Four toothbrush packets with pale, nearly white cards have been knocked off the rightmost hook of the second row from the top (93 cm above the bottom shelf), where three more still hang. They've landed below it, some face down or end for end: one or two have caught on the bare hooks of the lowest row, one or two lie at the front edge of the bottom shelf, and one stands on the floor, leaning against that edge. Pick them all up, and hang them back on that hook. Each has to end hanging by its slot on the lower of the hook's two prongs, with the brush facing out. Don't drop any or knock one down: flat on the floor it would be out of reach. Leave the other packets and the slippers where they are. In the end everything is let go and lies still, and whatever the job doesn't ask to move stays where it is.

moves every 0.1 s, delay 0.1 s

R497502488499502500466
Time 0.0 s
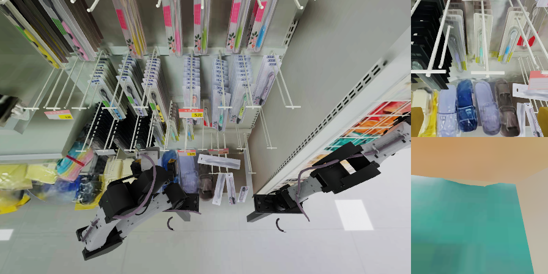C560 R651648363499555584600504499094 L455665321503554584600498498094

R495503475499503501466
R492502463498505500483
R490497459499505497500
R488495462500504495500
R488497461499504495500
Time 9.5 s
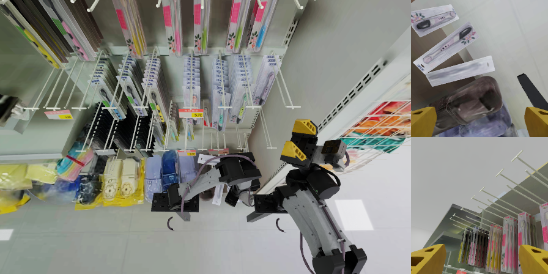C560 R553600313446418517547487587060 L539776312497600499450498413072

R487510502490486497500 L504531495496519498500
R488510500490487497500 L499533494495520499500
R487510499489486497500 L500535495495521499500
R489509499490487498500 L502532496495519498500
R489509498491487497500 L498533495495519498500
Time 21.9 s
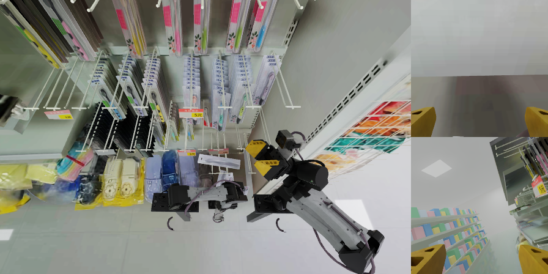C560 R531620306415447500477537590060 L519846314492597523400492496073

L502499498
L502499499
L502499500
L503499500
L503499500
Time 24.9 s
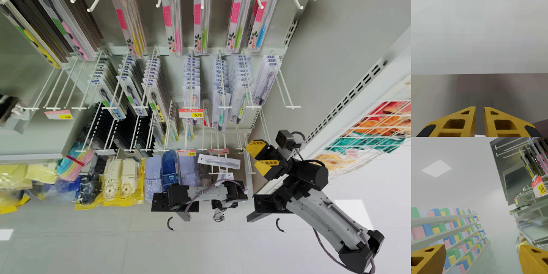C560 R531620306415447500477537590060 L519845315491597523400492495005

L503500501
L503500500
L502500500
L502500500
L502500500
L502500500
L502500500
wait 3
L502500502
L503500504
L505500504
L504500504
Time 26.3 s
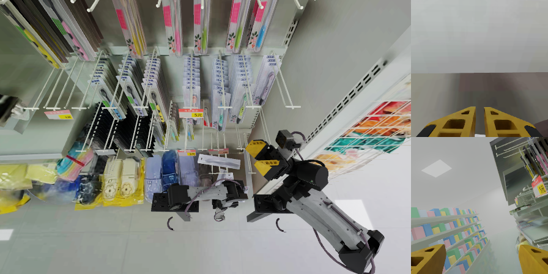C560 R531620306415447500477537590060 L521845316492597523400493496005

L504500503
L504500503
L504500502
L504500502
L504500502
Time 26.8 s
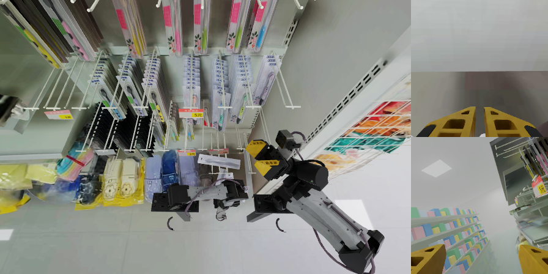C560 R531620306415447500477537590060 L523845317492597523400493496005

L504500502
L504500503
L504500503
L504500503
L504500502
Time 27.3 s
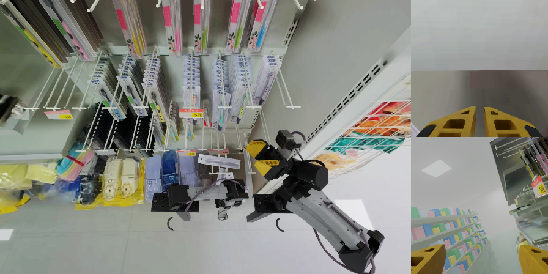C560 R531620306415447500477537590060 L526845317492597523400493496005

L503500502
L503500502
L503500502
L503500502
L503500503
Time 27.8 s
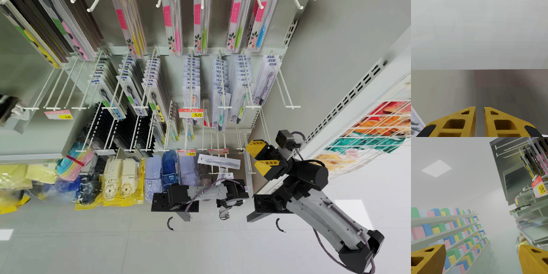C560 R531620306415447500477537590060 L528845318492597523400493496005

L502500502
L502500503
L502500502
L503501503
L503501503
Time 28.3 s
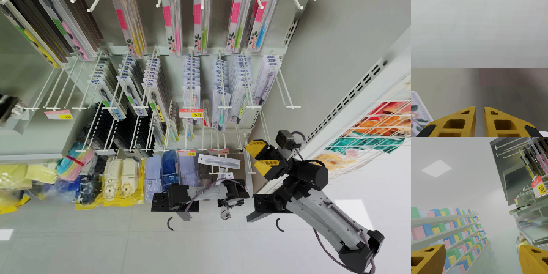C560 R531620306415447500477537590060 L530845318492597523400493496005

L502501502
L499501502
L497501501
L497502501
L496502501
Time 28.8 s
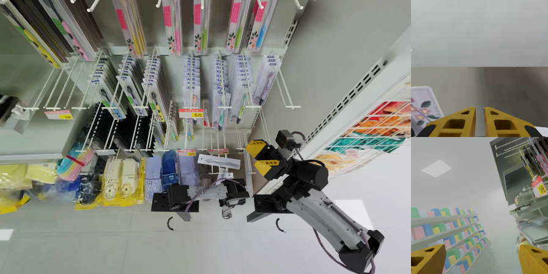C560 R531620306415447500477537590060 L532845319493597523400493496005

L496502501
L494502500
L494502500
L495502500
L495502500
L496502499
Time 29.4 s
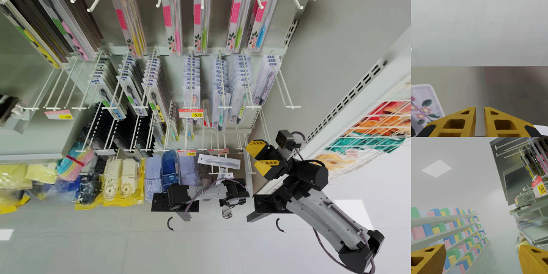C560 R531620306415447500477537590060 L532845319492597523400493496005

L496502499
L496502499
L496502499
L495502499
R493507495502498497500 L496501496496500500500
R485514490505497494500 L496500492491500500500
R477522484510495491500 L496498490487500501500
R475525481515496490500 L496495487485501501500
R478523485514498491500 L499493487487501500500
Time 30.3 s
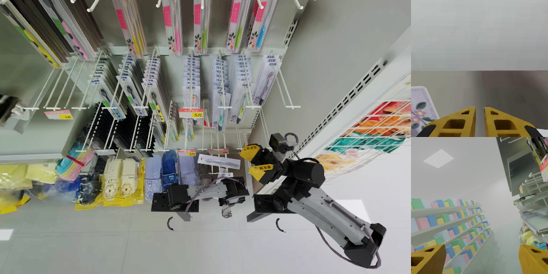C560 R526625303411454493474537589060 L530845319491598516400492495005

R478523484516498491500 L506490489489501499500
R477524481517498491500 L511487492491501499500
R479521482516498492500 L514486495493501498500
R480521482518498493500 L513484497495500498500
R480521481519498492500 L510483497495499499500
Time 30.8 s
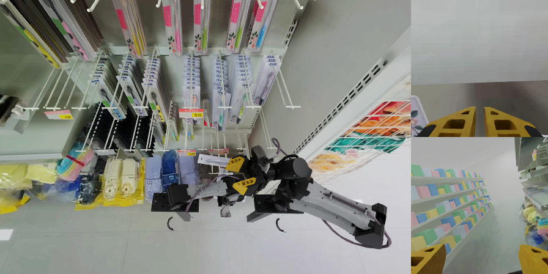C560 R517637295406471480471529591060 L529844316489599506401489497005

R482520483517498493500 L508485498496499500500
R483520481519498493500 L509484499497497499500
R483522479520497492500 L510483499498495499500
R487517483517498494500 L510485499498494499500
R487518483518498494500 L513486501499489497540
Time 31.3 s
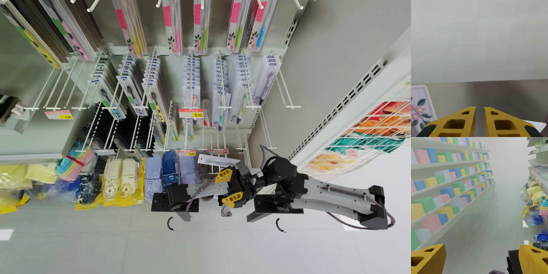C560 R509648287405491469468517593060 L529840315487599503401487496005

R486521480520497493500 L514486503500483496540
R489515484516497495500 L512488502500485497540
R489518485517497494500 L515489504500482496536
R490520482519496493500 L517490505501478495524
R489525477522494491500 L518490507502473494507
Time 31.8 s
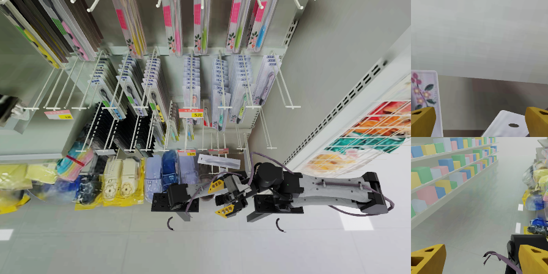C560 R504657280407510463464505593060 L530838316487599503403488481076

R489527478523494490500 L520489508503471493500
R490525479524494491500 L521489508504470493500
R491523480524493492500 L521489509504470492500
R492523481524493492500 L520489510504469492500
R493523482524493492500 L518488511504469493500
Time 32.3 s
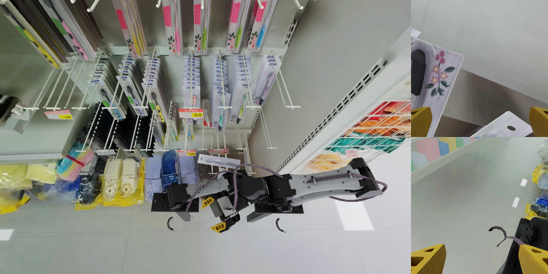C560 R500670270417538460453490588060 L534837318492600504413495451080

R494523482524492492500 L517488511504469493500
R495524483523491493500 L518487512505469493500
R495521483523491494500 L518487512505469493500
R496523482523490492500 L518486512505469493500
R497523483522490492500 L519486513505469492500
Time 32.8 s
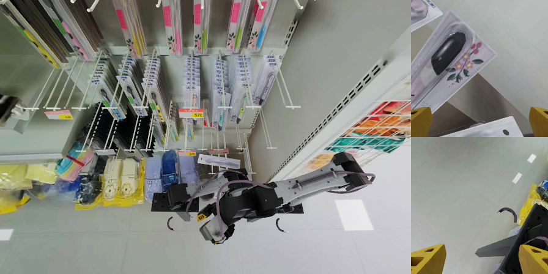C560 R498683262430563466441475577060 L537836320496600506435502424080

R497522484522490493500 L520485513505469492500
R498519486520491495500 L521485514504469491500
R498517487518491495500 L522485514504469491500
R499513490515492496500 L524485514504469491500
R499511491513493497500 L525485514504469491500
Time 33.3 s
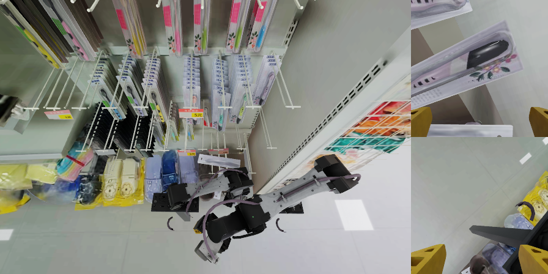C560 R498693256443579477429466561060 L541834323500600509465509407080

R500505493508495499500 L528484514505469490500
R501501496505496500500 L533483516505469488500
R502499497503497500500 L537482517505470487500
R502498496502497500500 L539481517505470487500
R502499496 L539480517505470486500
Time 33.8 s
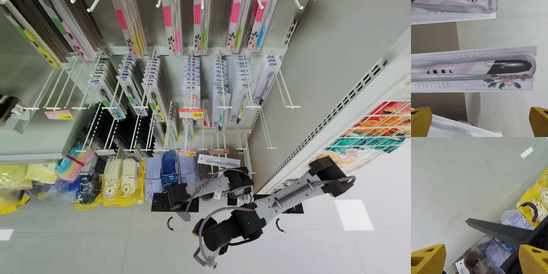C560 R497696255445581481426463556060 L544832325502599513500513401080

R502499496 L538479517504470486500
R502500497 L536479516504470486500
R501500498 L536478516504470486500
L536476516504470486500
L537475516504470485500
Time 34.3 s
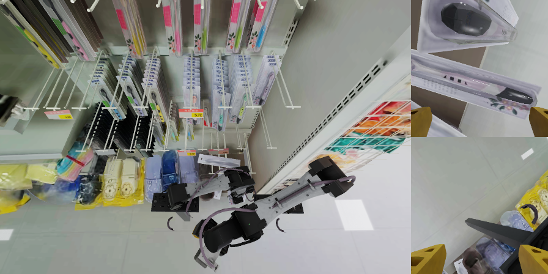C560 R497695254446582481425463554060 L550830329506598518534514407080

L537474515504470485500
L537474514503471484500
L536475513503471484500
L534475513503471484500
L531475513503471485500
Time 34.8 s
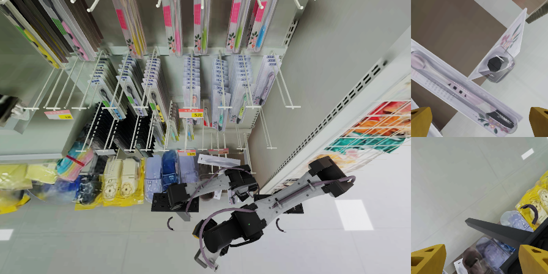C560 R497695254446582481425463554060 L557826332511597522565510425080

L529476514504471485500
L527477514504471485500
L524479514505473486500
L522481512505480489500
L521483512505482490500
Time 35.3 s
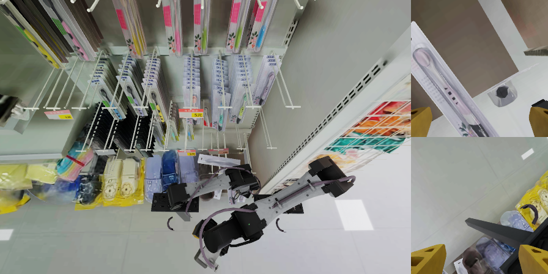C560 R497695254446582481425463554060 L560823336514595529586503450080

L521484513505482490500
L521485511505486491500
L518488511505487492500
L514491510505488493500
L513492509505490495500
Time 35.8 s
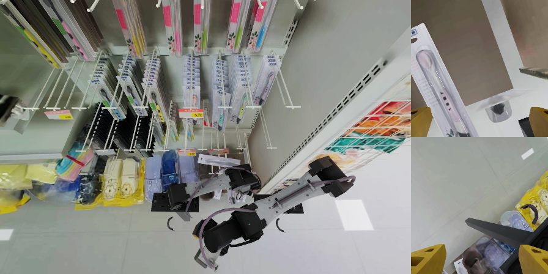C560 R497695254446582481425463554060 L563822339515593534594498465080

L509494506504493497500
L506495503503496498500
L503497501502497499500
L502498500502498499500
L502497500502498499500
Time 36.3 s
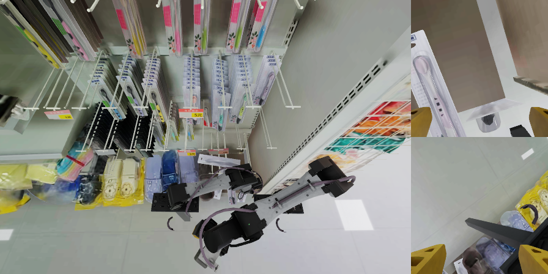C560 R497695254446582481425463554060 L565820340515592536595496471080

L503497500
L503498500
L503498500
L502498501
L502499501
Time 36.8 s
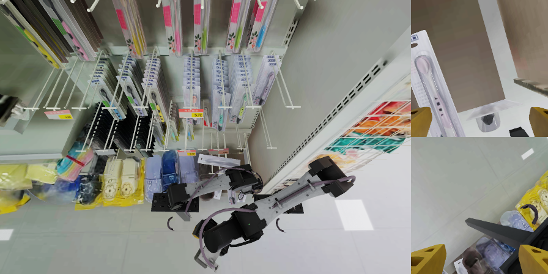C560 R497695254446582481425463554060 L565820340515591538596496472080

L502499500
L502499501
L502499500
L502499500
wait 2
L503503500501500499514
L506506499502500498514
L507511498503500498507
L500518496502500499500
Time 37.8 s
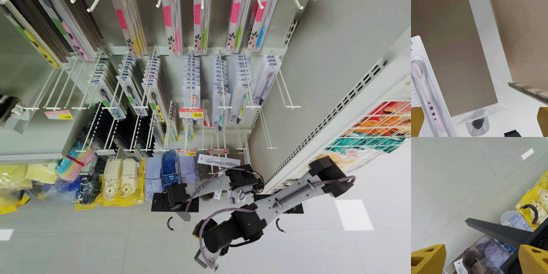C560 R497695254446582481425463554060 L571819341520589540596492471093

L489524494502499501500
L485526494
L486521496
L489518497501499501500
L490517497
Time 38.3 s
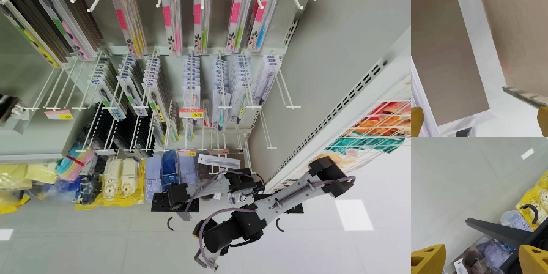C560 R497695254446582481425463554060 L571823340521588542595491471093

L489518496
L487519495501499502500
L487519496
L487518496
L487517496
